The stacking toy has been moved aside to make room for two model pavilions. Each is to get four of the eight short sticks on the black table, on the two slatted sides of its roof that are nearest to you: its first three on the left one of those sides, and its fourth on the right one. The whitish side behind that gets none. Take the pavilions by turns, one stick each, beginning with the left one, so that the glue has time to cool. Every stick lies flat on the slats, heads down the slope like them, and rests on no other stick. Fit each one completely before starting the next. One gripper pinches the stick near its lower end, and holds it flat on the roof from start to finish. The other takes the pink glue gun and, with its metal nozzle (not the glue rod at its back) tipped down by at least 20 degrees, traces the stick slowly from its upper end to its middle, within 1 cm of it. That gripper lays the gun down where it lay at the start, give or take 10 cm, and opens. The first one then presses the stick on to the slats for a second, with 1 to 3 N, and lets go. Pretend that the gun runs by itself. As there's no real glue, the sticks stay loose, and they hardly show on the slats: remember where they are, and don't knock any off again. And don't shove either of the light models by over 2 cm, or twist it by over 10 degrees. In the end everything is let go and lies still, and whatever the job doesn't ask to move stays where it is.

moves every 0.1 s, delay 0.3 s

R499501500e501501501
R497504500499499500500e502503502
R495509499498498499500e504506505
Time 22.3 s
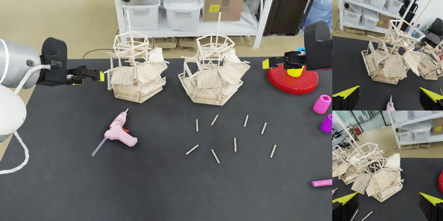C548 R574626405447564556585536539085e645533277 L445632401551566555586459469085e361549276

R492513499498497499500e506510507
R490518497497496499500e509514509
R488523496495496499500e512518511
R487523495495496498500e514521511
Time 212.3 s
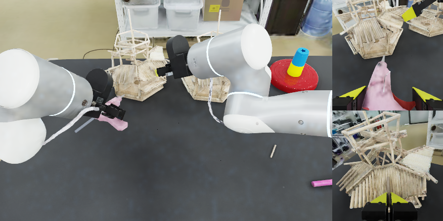C548 R490646422437561549574527561003e626598322 L460649385526579555589504454066e388533282

L494526501502498501490
L495522503502498500490
L496521503502498501490
L496518503501498501490
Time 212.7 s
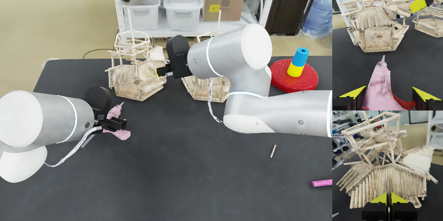C548 R490646422437561549574527561003e626598322 L459659385526574562592500461066e400536292

L497515501e522507512
L497511502501499501490
L498506504
L498509501e509507507
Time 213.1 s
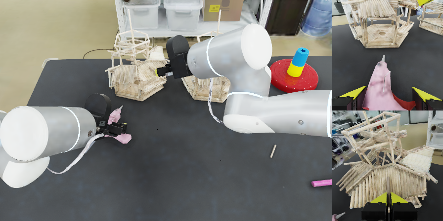C548 R490646422437561549574527561003e626598322 L458665386525572565593499464066e411539298

L498508501500500500490e503507507
L499510498
L499508500
L499505501500500501521
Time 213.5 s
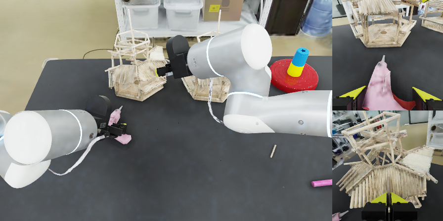C548 R490646422437561549574527561003e626598322 L458667387525571566594500465066e416540300

L498503501500500501521
L499502501500500501517
hold
hold
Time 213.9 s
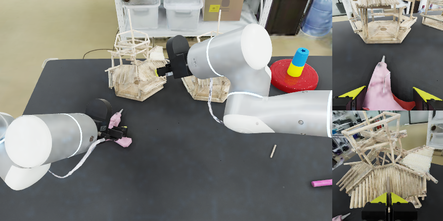C548 R490646422437561549574527561003e626598322 L458670386525571566594499465075e417542302

hold
hold
hold
hold
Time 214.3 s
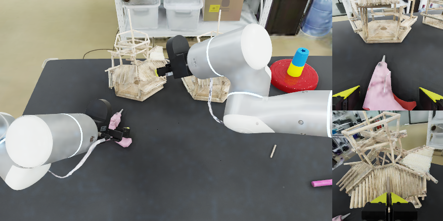C548 R490646422437561549574527561003e626598322 L457670387525571566594500465085e418542302

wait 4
R500500500499499500500
R500500500499499499500
R499499500498499498500
R499498500497498497500
R499498499497498497500
R499498499497498498500
R499498499496498498500
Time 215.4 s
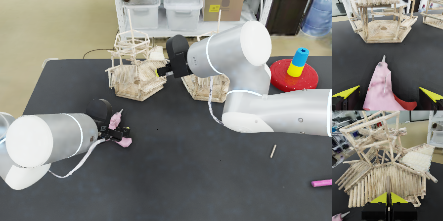C548 R490647422438563546574527562003e625597322 L457670387525571566594500465085e418542302

R499498499496499498500
R499497499497499497500
R499498499497498497500
R499497500497498498500
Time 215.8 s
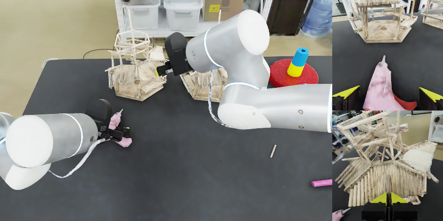C548 R490647422440568542574528562003e624595322 L457670387525571566594500465085e418542302

R499497500497499498500
R499497500497499498500
R498497500497498498500
R498497500497498498500
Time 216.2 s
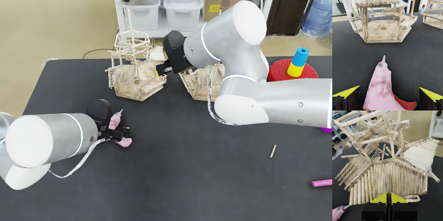C548 R490647422442572538574527562003e623593322 L457670387525571566594500465085e418542302

R498497500496498498500
R498498499496498498500
R497497500497498498500
R497498500497498498500
